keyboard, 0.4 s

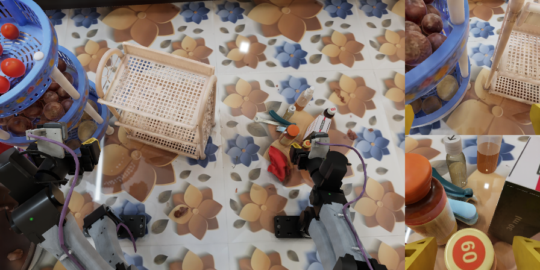R 347 920 287, -5 52 85, 100 1 6, 61. L -328 682 222, 3 56 83, 100 -2 -2, 93. Camera 987, 0 94 33, 100 0 0

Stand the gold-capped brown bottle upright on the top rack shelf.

R> f1 x18
